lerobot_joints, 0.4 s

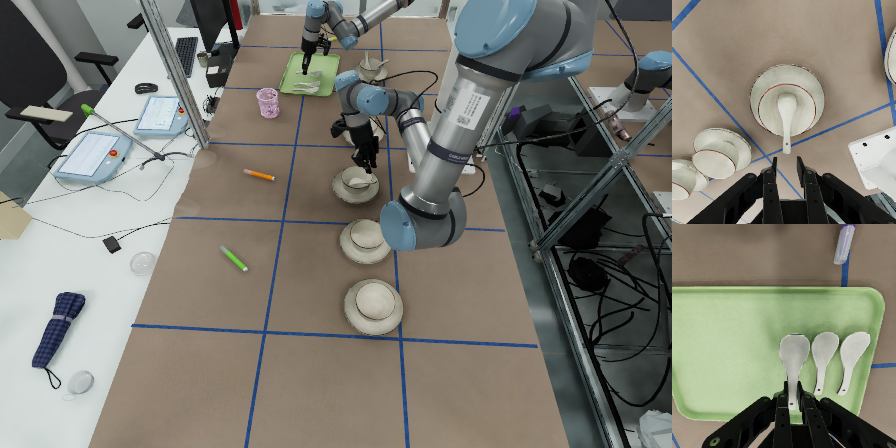R joints 54 -76 84 -59 114 235, 599 -497 47, 22 -3 -97, 11 99 0, 16. L joints -31 -119 -116 -54 -120 -26, 295 254 147, -30 24 -92, -54 -84 -5, 34. Camera 385 1103 1016, 2 -57 -82, -100 -4 0
{"right_j1.pos": 54.5, "right_j2.pos": -76.4, "right_j3.pos": 83.9, "right_j4.pos": -59.3, "right_j5.pos": 114.1, "right_j6.pos": 234.6, "right_grip.pos": 19, "left_j1.pos": -31.3, "left_j2.pos": -119.1, "left_j3.pos": -116.4, "left_j4.pos": -53.6, "left_j5.pos": -120.0, "left_j6.pos": -26.1, "left_grip.pos": 38}

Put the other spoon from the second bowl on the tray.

{"right_j1.pos": 54.5, "right_j2.pos": -76.2, "right_j3.pos": 83.5, "right_j4.pos": -59.0, "right_j5.pos": 114.3, "right_j6.pos": 234.7, "right_grip.pos": 0, "left_j1.pos": -31.1, "left_j2.pos": -119.0, "left_j3.pos": -116.3, "left_j4.pos": -54.1, "left_j5.pos": -120.1, "left_j6.pos": -26.3, "left_grip.pos": 38}
